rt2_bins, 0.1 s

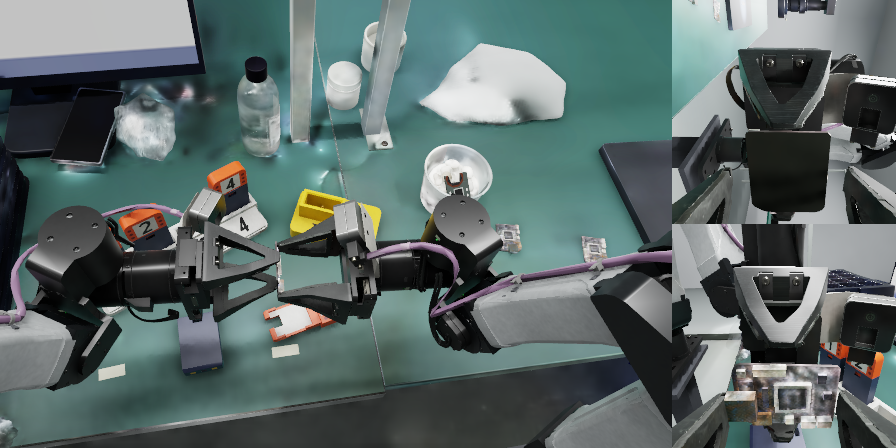R 239 -29 198, 7 100 0, 100 -7 0, 54. L 240 -6 201, -6 -100 -1, 2 -1 100, 56. Camera -1 -1 707, 49 -15 -86, -16 -98 8

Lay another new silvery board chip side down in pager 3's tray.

0 128 128 128 128 128 128 112 128 128 128 128 128 128 95
